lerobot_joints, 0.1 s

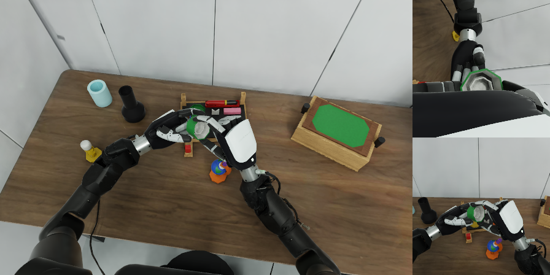R joints -20 -13 39 -9 -49 -3 -27, 396 53 221, 18 95 -27, 27 21 94, 58, tips -59 113 172, -56 191 167, -39 119 98, -57 126 97, -77 128 95. L joints -20 30 -21 -5 -59 18 -18, 409 69 222, -26 -69 68, 93 -36 -1, 67, tips 61 108 172, 56 197 164, 41 124 102, 57 127 101, 77 129 98. Camera 37 -9 846, 48 6 -88, 13 -99 0
{"right_j1.pos": -20.3, "right_j2.pos": -13.3, "right_j3.pos": 39.2, "right_j4.pos": -8.5, "right_j5.pos": -49.5, "right_j6.pos": -2.8, "right_j7.pos": -26.7, "right_grip.pos": 62, "right_thumb_x.pos": -59.5, "right_thumb_y.pos": 113.0, "right_thumb_z.pos": 171.5, "right_index_x.pos": -55.9, "right_index_y.pos": 190.9, "right_index_z.pos": 166.8, "right_middle_x.pos": -39.4, "right_middle_y.pos": 119.3, "right_middle_z.pos": 98.1, "right_ring_x.pos": -56.6, "right_ring_y.pos": 125.6, "right_ring_z.pos": 97.3, "right_little_x.pos": -76.6, "right_little_y.pos": 127.9, "right_little_z.pos": 94.6, "left_j1.pos": -20.2, "left_j2.pos": 30.4, "left_j3.pos": -21.4, "left_j4.pos": -4.8, "left_j5.pos": -58.9, "left_j6.pos": 18.0, "left_j7.pos": -18.3, "left_grip.pos": 70, "left_thumb_x.pos": 61.1, "left_thumb_y.pos": 108.3, "left_thumb_z.pos": 172.0, "left_index_x.pos": 56.1, "left_index_y.pos": 197.0, "left_index_z.pos": 163.6, "left_middle_x.pos": 41.2, "left_middle_y.pos": 124.1, "left_middle_z.pos": 101.8, "left_ring_x.pos": 56.7, "left_ring_y.pos": 126.6, "left_ring_z.pos": 100.5, "left_little_x.pos": 77.2, "left_little_y.pos": 128.8, "left_little_z.pos": 98.1}

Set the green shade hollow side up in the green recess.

{"right_j1.pos": -22.3, "right_j2.pos": -14.6, "right_j3.pos": 38.7, "right_j4.pos": -7.9, "right_j5.pos": -48.6, "right_j6.pos": -1.9, "right_j7.pos": -22.6, "right_grip.pos": 12, "right_thumb_x.pos": -59.5, "right_thumb_y.pos": 112.9, "right_thumb_z.pos": 171.5, "right_index_x.pos": -55.9, "right_index_y.pos": 190.9, "right_index_z.pos": 166.8, "right_middle_x.pos": -39.4, "right_middle_y.pos": 119.3, "right_middle_z.pos": 98.1, "right_ring_x.pos": -56.6, "right_ring_y.pos": 125.6, "right_ring_z.pos": 97.3, "right_little_x.pos": -76.6, "right_little_y.pos": 127.9, "right_little_z.pos": 94.6, "left_j1.pos": -20.4, "left_j2.pos": 36.0, "left_j3.pos": -22.5, "left_j4.pos": 1.0, "left_j5.pos": -54.7, "left_j6.pos": 12.4, "left_j7.pos": -23.8, "left_grip.pos": 53, "left_thumb_x.pos": 60.7, "left_thumb_y.pos": 110.7, "left_thumb_z.pos": 172.1, "left_index_x.pos": 55.7, "left_index_y.pos": 194.4, "left_index_z.pos": 163.9, "left_middle_x.pos": 41.3, "left_middle_y.pos": 124.1, "left_middle_z.pos": 101.8, "left_ring_x.pos": 56.7, "left_ring_y.pos": 126.6, "left_ring_z.pos": 100.5, "left_little_x.pos": 77.2, "left_little_y.pos": 128.8, "left_little_z.pos": 98.1}
